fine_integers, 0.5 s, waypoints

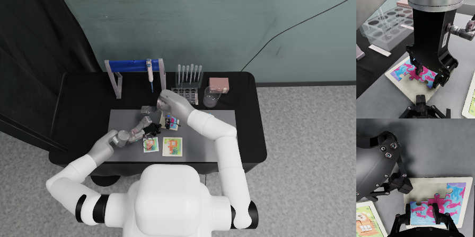R 461 33 20, -1 -1 -100, 99 -14 -1, 39. L 442 88 17, 53 -71 -47, -80 -59 0, 0. Camera 19 -30 1186, 38 1 -93, 4 -100 1
46062,3321,2033,23736,20564,-198,3878,44203,8802,1656,21021,-10625,12696,0

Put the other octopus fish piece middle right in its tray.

46054,3520,1833,23779,20529,-139,3236,44199,8837,1667,21066,-10622,12653,0
